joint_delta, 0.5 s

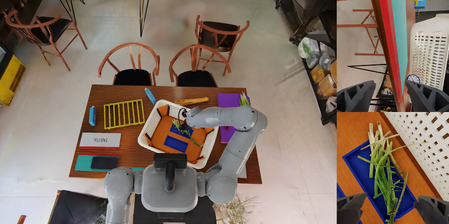R joints -145 65 122 -113 140 22 -20, 399 -93 101, 23 15 -96, 56 -83 0, 60. L joints 162 -88 -120 -90 -56 34 -77, 9 249 5, 84 -49 -24, 21 -12 97, 35. Camera -129 -13 1305, 46 3 -89, 4 -100 -2

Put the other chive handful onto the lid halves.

R389538487564460450508499 L500500500500500500500501
